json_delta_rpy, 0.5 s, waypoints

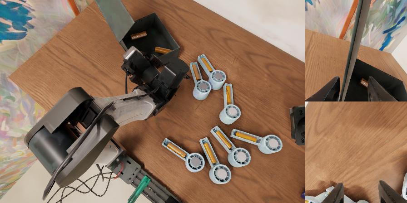R 426 -124 154, 57 8 -82, -58 -67 -47, 38. L 290 384 173, 28 95 -11, 88 -21 42, 30. Camera 57 118 704, 26 21 -94, 61 -79 -1

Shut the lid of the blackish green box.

{"right": {"position": {"x": -0.3, "y": 0.6, "z": -0.8}, "rotation": {"roll": -0.5, "pitch": -0.3, "yaw": -0.2}}, "left": {"position": {"x": 71.0, "y": -28.1, "z": -3.4}, "rotation": {"roll": 13.5, "pitch": 47.3, "yaw": -2.1}, "grip": 0.30}}
